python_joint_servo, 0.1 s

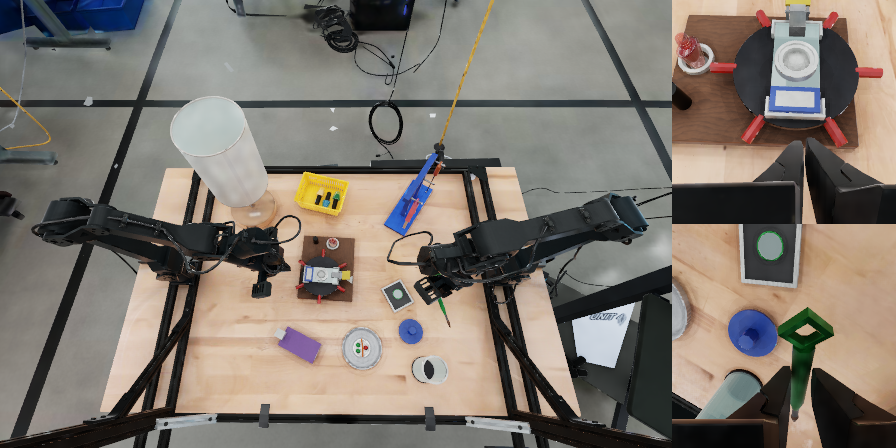R joints 12 72 57 -65 -11 72, -77 -241 150, -21 12 -97, 49 -85 -21, 9. L joints 1 70 32 -12 0 1, -7 147 101, -2 -65 -76, -100 2 1, 0. Camera -253 6 932, 41 1 -91, 1 -100 -1
right.servo_j([0.204, 1.256, 0.987, -1.129, -0.198, 1.255])
right.gripper.move(0.009)
left.servo_j([0.009, 1.226, 0.556, -0.201, 0.009, 0.016])
left.gripper.move(0.000)

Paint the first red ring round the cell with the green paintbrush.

right.servo_j([0.171, 1.289, 1.064, -1.129, -0.124, 1.148])
right.gripper.move(0.000)
